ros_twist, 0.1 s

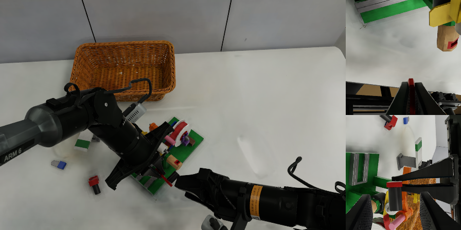R 152 -25 152, 38 80 -47, 20 43 88, 39. L 203 30 122, -20 -43 -88, 60 -76 23, 4. Camera -1 15 684, 52 -4 -85, -9 -100 0

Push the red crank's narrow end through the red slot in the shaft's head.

right_twist: {linear: {x: 0.000, y: 0.000, z: 0.000}, angular: {x: 0.00, y: 0.00, z: 0.00}}
right_gripper: {position: 0.040}
left_twist: {linear: {x: 0.000, y: 0.000, z: 0.000}, angular: {x: 0.00, y: 0.00, z: 0.00}}
left_gripper: {position: 0.000}
